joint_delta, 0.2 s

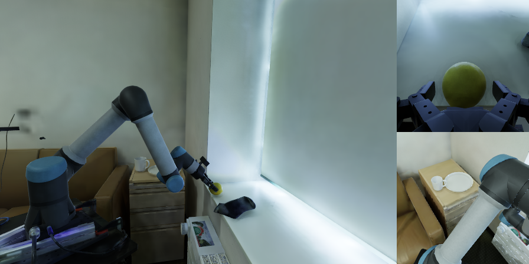R joints -214 -44 110 -201 -95 5, 653 -299 277, 54 -46 -71, -65 -76 0, 85. Camera -204 -851 713, 78 61 -13, 61 -79 1

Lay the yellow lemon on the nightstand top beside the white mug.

R498517485499502499501
